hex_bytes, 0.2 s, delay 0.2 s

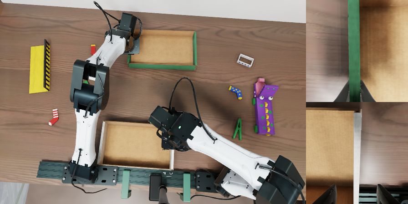R 86 817 115, 0 100 -1, 100 0 -4, 41. L -95 896 547, 4 91 40, 100 -2 -4, 8. Camera 925, 1 95 31, 100 -1 0

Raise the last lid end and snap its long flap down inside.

8067ED8977FC7FF8108AA8058007F7800800800FFF
